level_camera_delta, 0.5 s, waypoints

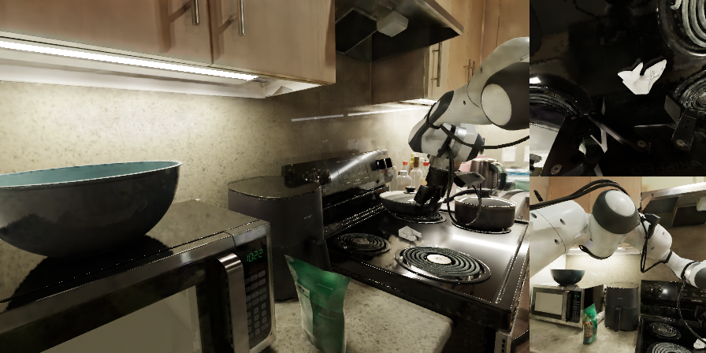R 560 294 931, -17 95 27, -86 -1 -51, 89. Camera 395, -1 15 99, 100 5 0

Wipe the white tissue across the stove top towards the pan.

R497488493499501499499
